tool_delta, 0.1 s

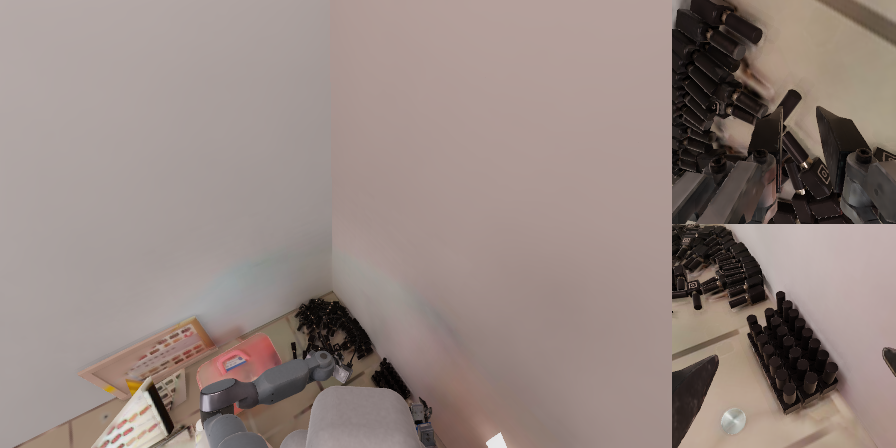R 260 1312 337, -8 59 81, 99 -1 11, 101. L 27 1441 511, 26 90 36, -46 44 -77, 22. Camera 1539, 0 73 68, 100 0 0

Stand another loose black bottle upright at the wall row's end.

L470523494497488530499
